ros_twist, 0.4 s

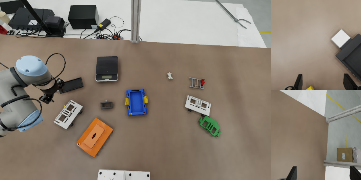R 687 -882 286, 41 -59 -70, 9 -73 67, 88. L 480 421 70, -3 28 -96, 93 -35 -13, 71. Camera 255 -28 725, 40 -1 -92, 4 -100 3

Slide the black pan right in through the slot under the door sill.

right_twist: {linear: {x: 0.000, y: 0.000, z: 0.000}, angular: {x: 0.00, y: 0.00, z: 0.00}}
right_gripper: {position: 0.088}
left_twist: {linear: {x: 0.060, y: 0.043, z: 0.002}, angular: {x: 0.01, y: -0.11, z: 0.66}}
left_gripper: {position: 0.071}
